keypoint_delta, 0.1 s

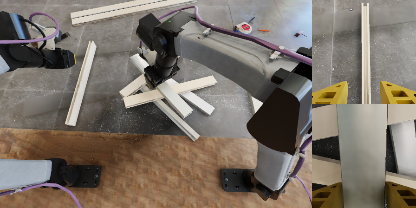R 0 460 270, -16 98 7, 80 9 59, 40. L -355 434 358, 5 79 62, 100 -3 -5, 31. Camera 578, -2 93 36, 100 2 0

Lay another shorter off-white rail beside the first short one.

R503485497507500514479498494 L501497499494497504503496503
